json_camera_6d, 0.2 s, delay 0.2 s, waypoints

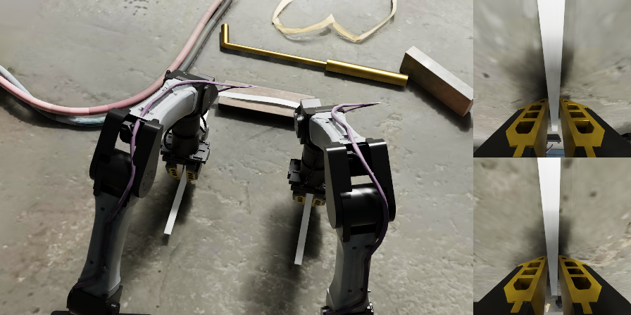R 153 90 1363, -2 65 76, 98 17 -12, 14. L -113 38 1399, -8 71 70, 98 20 -9, 14. Camera 1246, 0 -51 -86
{"right": {"position": [0.153, 0.090, 1.363], "rotation": [0.207, -0.740, 0.640, 0.978, 0.172, -0.117], "gripper": 0.014}, "left": {"position": [-0.113, 0.038, 1.399], "rotation": [0.202, -0.673, 0.711, 0.976, 0.195, -0.093], "gripper": 0.014}}

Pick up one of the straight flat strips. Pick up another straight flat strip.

{"right": {"position": [0.139, 0.113, 1.355], "rotation": [0.211, -0.743, 0.635, 0.977, 0.180, -0.114], "gripper": 0.000}, "left": {"position": [-0.117, 0.067, 1.378], "rotation": [0.206, -0.704, 0.679, 0.977, 0.188, -0.102], "gripper": 0.000}}
